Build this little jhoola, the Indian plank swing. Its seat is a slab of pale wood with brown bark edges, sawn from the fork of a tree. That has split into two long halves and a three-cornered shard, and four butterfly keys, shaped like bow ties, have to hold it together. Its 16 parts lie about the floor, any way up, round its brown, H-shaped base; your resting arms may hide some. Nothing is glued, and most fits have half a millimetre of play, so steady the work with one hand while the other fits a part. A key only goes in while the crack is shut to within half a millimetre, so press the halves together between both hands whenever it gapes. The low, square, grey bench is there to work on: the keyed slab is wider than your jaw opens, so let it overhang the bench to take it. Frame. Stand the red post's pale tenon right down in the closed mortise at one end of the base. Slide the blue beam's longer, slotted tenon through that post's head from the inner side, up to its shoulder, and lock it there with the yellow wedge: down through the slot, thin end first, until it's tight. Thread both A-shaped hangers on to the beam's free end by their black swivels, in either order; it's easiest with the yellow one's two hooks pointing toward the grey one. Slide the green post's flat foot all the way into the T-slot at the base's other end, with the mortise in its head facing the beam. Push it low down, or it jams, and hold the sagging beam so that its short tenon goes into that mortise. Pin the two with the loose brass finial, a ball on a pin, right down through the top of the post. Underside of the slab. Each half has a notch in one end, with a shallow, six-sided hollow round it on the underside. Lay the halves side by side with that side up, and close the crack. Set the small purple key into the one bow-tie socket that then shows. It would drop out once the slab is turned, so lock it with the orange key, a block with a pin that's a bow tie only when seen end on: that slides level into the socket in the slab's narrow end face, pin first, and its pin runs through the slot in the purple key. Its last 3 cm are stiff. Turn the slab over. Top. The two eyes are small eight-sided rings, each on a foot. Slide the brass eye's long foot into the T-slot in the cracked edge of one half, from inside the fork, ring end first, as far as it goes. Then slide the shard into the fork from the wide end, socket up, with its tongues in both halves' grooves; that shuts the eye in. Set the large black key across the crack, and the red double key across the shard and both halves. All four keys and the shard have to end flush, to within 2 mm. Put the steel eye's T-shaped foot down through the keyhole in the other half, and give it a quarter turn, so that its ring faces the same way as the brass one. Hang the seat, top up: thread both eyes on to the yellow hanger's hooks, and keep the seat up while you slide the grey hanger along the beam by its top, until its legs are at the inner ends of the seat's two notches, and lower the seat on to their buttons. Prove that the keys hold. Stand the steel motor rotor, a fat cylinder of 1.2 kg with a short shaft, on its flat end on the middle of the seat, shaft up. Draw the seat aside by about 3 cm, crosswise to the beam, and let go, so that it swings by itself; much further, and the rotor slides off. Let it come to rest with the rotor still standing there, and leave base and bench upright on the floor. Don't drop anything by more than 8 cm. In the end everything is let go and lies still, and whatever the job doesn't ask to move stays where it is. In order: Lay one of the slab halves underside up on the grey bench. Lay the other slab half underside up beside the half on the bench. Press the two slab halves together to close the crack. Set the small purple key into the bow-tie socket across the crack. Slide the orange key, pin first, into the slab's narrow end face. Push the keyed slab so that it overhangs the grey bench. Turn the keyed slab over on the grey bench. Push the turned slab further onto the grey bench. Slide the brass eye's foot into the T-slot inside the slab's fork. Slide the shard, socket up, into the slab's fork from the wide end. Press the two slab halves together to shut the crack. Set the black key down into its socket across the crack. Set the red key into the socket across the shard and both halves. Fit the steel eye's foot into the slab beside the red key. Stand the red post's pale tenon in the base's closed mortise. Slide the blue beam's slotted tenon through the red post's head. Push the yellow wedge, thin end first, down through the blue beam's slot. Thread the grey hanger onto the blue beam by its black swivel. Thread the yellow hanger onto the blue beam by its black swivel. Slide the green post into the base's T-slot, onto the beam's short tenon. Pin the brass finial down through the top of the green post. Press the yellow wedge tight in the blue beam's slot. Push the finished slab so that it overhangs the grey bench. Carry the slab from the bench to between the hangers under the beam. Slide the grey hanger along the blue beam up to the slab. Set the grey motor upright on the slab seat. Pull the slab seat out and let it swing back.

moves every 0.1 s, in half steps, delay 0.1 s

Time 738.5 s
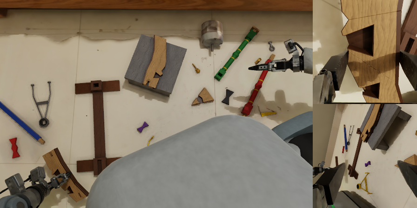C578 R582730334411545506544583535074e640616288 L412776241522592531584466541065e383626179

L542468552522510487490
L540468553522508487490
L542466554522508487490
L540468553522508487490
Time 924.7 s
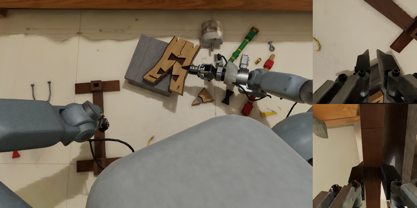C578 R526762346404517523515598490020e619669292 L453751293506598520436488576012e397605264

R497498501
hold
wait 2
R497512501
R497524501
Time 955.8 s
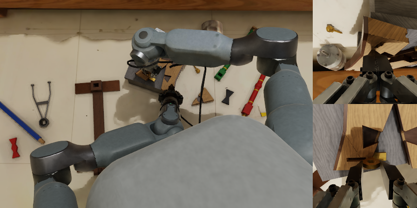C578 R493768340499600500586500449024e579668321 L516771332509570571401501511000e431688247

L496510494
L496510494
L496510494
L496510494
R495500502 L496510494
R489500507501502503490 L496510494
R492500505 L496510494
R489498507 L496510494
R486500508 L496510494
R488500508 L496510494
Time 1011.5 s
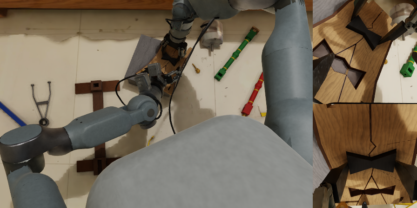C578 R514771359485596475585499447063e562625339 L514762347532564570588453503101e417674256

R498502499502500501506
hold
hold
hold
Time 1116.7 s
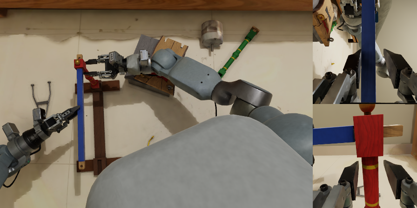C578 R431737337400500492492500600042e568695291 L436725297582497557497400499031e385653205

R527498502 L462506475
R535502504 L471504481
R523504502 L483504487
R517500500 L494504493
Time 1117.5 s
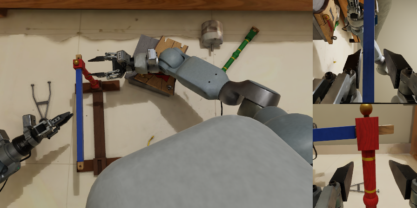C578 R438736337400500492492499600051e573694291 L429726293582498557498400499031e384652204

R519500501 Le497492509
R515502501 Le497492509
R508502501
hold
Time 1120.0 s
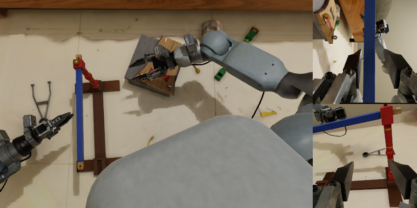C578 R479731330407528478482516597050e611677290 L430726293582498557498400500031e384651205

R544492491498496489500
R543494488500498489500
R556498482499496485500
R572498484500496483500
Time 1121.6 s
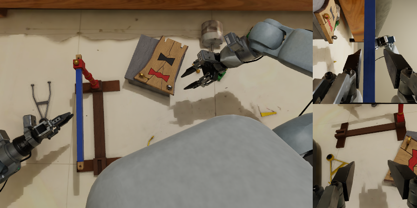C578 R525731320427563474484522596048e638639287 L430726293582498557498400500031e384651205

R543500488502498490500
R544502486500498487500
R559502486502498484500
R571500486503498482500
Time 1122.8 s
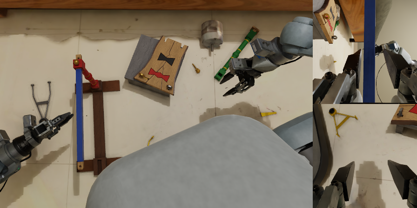C578 R559732314452584475488522597048e639604289 L430726293582498557498400500031e384651205

R544514486503498486500
R540524485504498484500
R550538487507496477500
R553540484505496474500
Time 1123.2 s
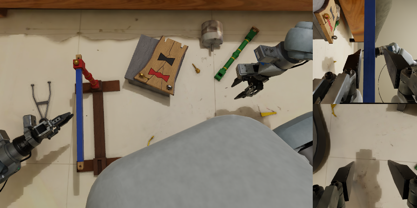C578 R570737313464591478490519598048e638599289 L430726293582498557498400500031e384651205

R545546487507496477500
R541554488507496475500
R533550485507498477500
R530550488508498479500
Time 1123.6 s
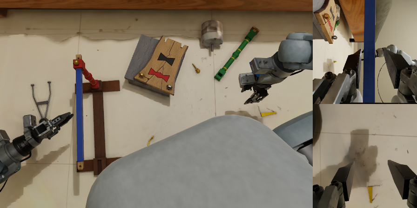C578 R581747310483597482491517598048e638603290 L430726293582498557498400500031e384651205

R536554490509496476500
R532552488508496478500
R528550489508496479500
R535556492509496476500
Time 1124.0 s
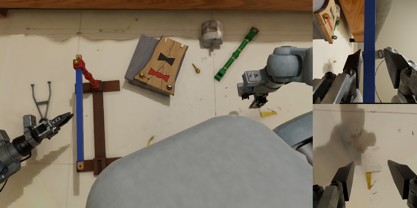C578 R589757309500599488490512599048e640614288 L430726293582498557498400500031e384651205

R530552488508498479500
R532552488506498485500
R524532492501498492500
R511512493
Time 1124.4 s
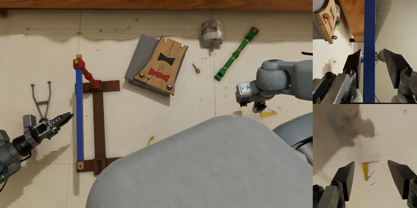C578 R596767307514599493489508599048e641626285 L430726293582498557498400500031e384651205

hold
R499500504
R499500504
R499500504
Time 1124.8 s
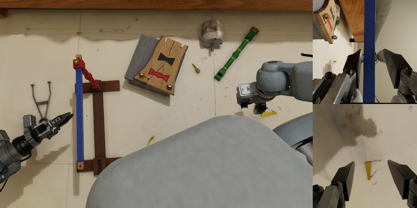C578 R597768307514599493489509599048e641628284 L430726293582498557498400500031e384651205

hold
hold
hold
R489488496495500513500
R480476490490500526500
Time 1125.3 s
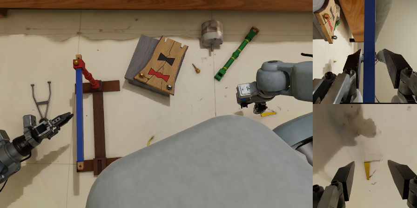C578 R595767307512599492489509599048e641626285 L430726293582498557498400500031e384651205

R487468495490500528500
R486468491488500527500
R497482497493500514500
R509496499
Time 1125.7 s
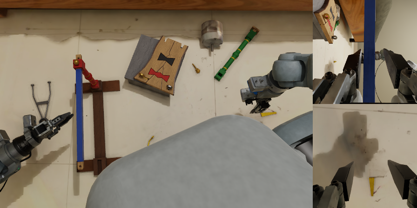C578 R591762305492599485487514598048e640614288 L430726293582498557498400500031e384651205

R503500497
R500500496
R500500496
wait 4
R517522500505498487500
R534544500510498472500
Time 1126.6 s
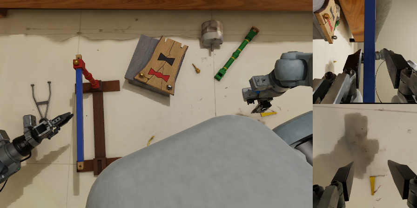C578 R593762306494599485487514598048e640615288 L430726293582498557498400500031e384651205

R531554492511498470500
R527554495513498471500
R532554499511496476500
R516532497503498491500
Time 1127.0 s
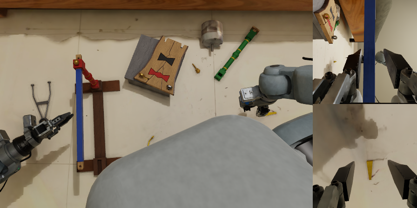C578 R600773305516598493487509599048e642629283 L430726293582498557498400500031e384651205

R507510503e502520484
R501500509e503510486
hold
hold
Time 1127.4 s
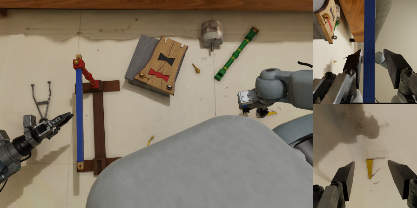C578 R602775305519598494487508599048e642634280 L430726293582498557498400500031e384651205

hold
hold
hold
R499500502496500511500
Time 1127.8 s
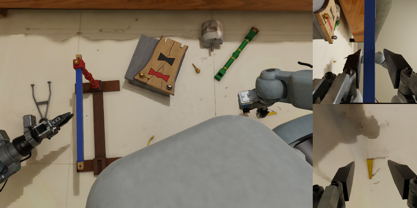C578 R602775305519598494487508599048e642634280 L430726293582498557498400500031e384651205

R498500499491500524500
R511498504488500527500
R514500503488500527500
R516500504493502514500
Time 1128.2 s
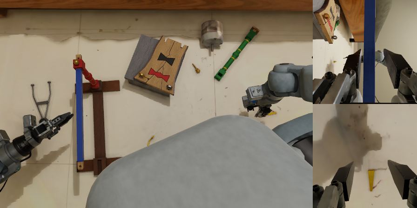C578 R599775304500599487484513598048e642628282 L430726293582498557498400500031e384651205

R516500502
hold
hold
hold
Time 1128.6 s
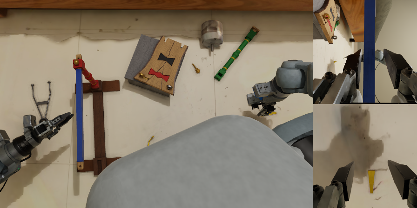C578 R601775305497599485484514598048e642626283 L430726293582498557498400500031e384651205

R507508498503500491500
R513516499507498481500
R504520495510498480500
R503518497510500480500
R505518498509500482500
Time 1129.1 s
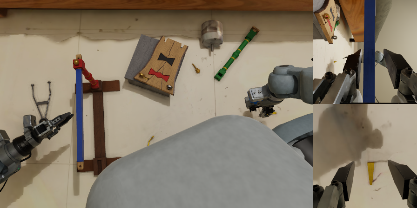C578 R605778305510599490485511598048e642632281 L430726293582498557498400500031e384651205

R504518500507500481500
R507520498508500479500
R504520500510500480500
R509520499510500478500e469648324
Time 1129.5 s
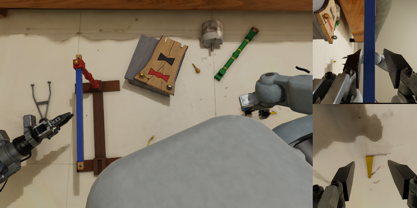C578 R607782306524597497484507598048e640643274 L430726293582498557498400500031e384651205

R523518489511508476500e453636335
R524510492506508483500e460584391
R510512491504506489500
R512510507507502486500
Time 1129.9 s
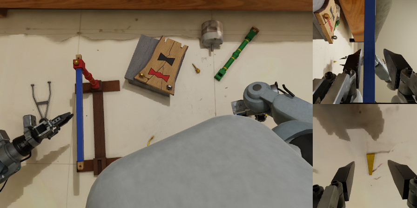C578 R609785304536593502486504599048e634664250 L430726293582498557498400500031e384651205

R505514498505502487500e464546459
R503514497506502489500e461546456
R506512502506502489500
R507512498505500487500
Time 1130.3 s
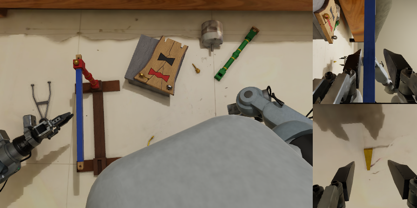C578 R611787305545589506486501599048e628672243 L430726293582498557498400500031e384651205

R504508501503500491500e465534468
R495506496e476522474
hold
hold
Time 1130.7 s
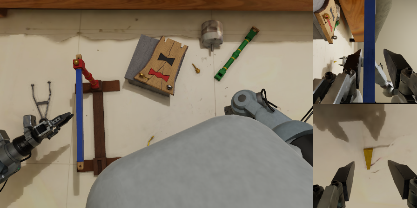C578 R612789305549587507486499599048e623677239 L430726293582498557498400500031e384651205

hold
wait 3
R511520498500500500487
R522534498500500500487
R520530497500502500491e469522469
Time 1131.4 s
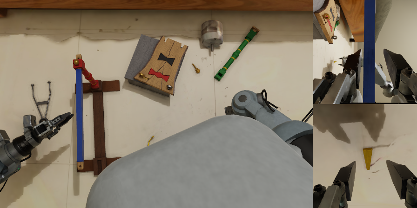C578 R614791305550586507486499599041e622678238 L430726293582498557498400500031e384651205

R514524503500502500493e460528464
R511524500500502500495
R516520504
R508512507e470518478
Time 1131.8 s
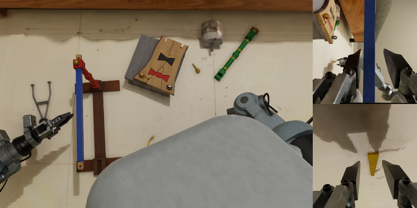C578 R617796304550586507487500599032e616682234 L430726293582498557498400500031e384651205

R504510506e462522471
R503512503
R510512508
R505512508e475514486
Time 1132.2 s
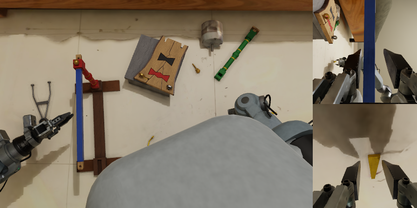C578 R618798304550586507487500599031e612684230 L430726293582498557498400500031e384651205

R503514503e468516482
R501508503501502503494
R504500508502500501494
R499500508
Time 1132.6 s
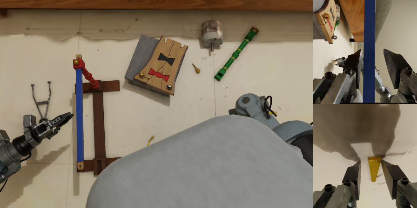C578 R620800304550586507487500599028e608686228 L430726293582498557498400500031e384651205

R496500505
R496500505
R496500505
R496500505
R499500504500500500474
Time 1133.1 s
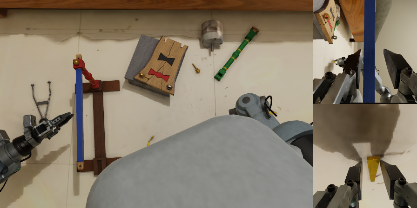C578 R620800305550586507487500599026e608686228 L430726293582498557498400500031e384651205

R499500502500500500474
R500500500500500500484
R501500498500500500485
R501500498500500500485
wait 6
R499476502 L496492528497504507529
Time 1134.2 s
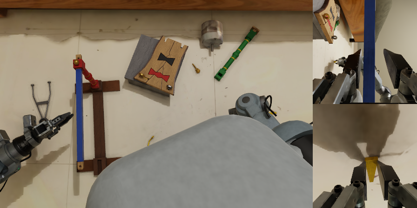C578 R619800305550586507487499599016e608686228 L430726293582498557498400500031e384651205

R497452501 L490484556494506515529
R500446504 L486470567498506516521
R480446508501500509490e503488475 L486472565498506516535
R463444508501500515490e498490471 L486476565496506518530
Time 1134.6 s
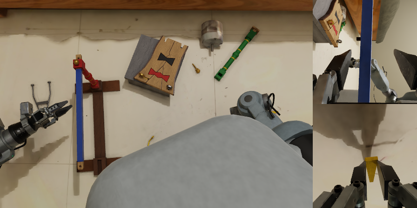C578 R618793305549587507486500599016e611684226 L428724302584508554507400503063e382648208

R456446509503500516490 L488474566496506518522
R450452509502500518490 L489474564496506516519
R441456510499498519490 L490476562496506516514
R439456514501498520490 L487478563496506516510
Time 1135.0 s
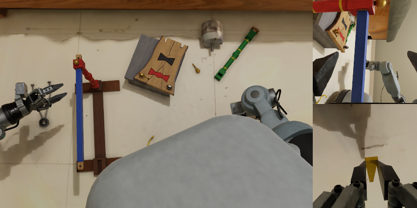C578 R608783306538592507486498599016e611682223 L426720315584520550519402507095e381643214

R460470511501500513490 L489488541496504511500
R462468509501500513490e519488507 L488490538495504513500
R449464506499498519490e524484509 L487492546494506517500
R444456513501498520490 L487478563496508518500
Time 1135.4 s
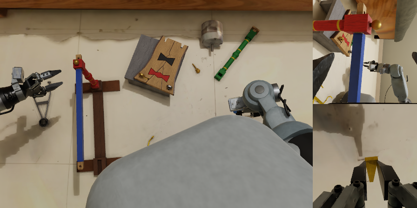C578 R598776308526596507486496599016e613680222 L425717325584528547527404509101e380635225

R462470509501498513490 L488486543497504514500
R460470509501498513490e520488514 L487500512497502507500
R449464506499500519490e529482519 L493506497e504478523
R442456513501498520490 L496504499e505476526
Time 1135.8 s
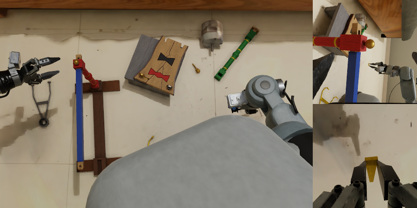C578 R588770309514599508486494599016e616678224 L423714332583534544534406510101e381627236

R464470510500498511490 L497502497
R460472509500498513490e523486519 L495502496
R447464510499500519490e529482526
R441456514503498520490 Le506480524
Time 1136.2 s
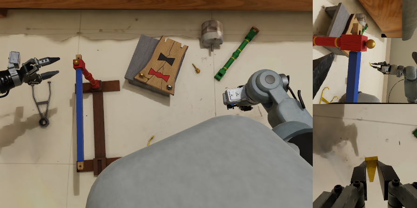C578 R578763311502600507486493599016e619676227 L423714332583535543534407510101e382624239

R462472509501498513490 Le508476529
R462470509501500513490e522484521 L499504497
R447464510500500517490e528482528
R442458513501498520490
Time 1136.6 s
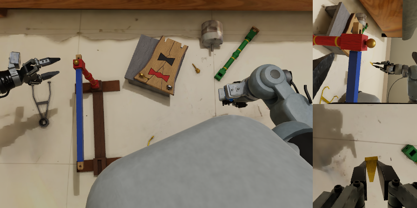C578 R568756312490599508487491599016e623674230 L423714332583535543534407510101e383622242

R459472508501498513490 Le508480524
R461470513501498513490e516488521 Le511478528
R447462510499498519490e522484527
R443456515501498520490
